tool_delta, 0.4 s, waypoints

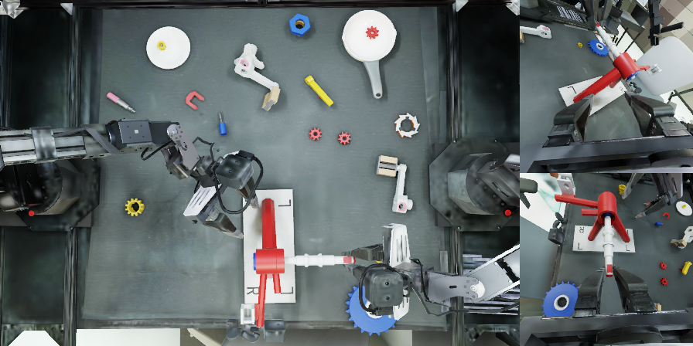R 157 687 -121, -71 70 5, -4 -11 99, 14. L -34 706 -48, 60 45 -66, -45 -50 -75, 61. Camera 832, -1 100 6, 100 1 0

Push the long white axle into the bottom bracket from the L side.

R508499509500500500486 L500500500500500500501
